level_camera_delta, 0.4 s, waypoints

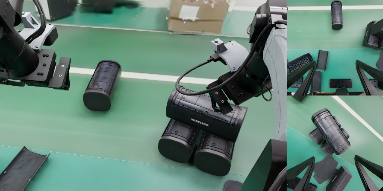R 204 384 451, -5 89 45, 88 -17 45, 98. L -215 340 447, 6 88 47, 99 1 -14, 98. Camera 647, 0 64 76, 100 0 0

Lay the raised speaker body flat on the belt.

R478524542506457490500
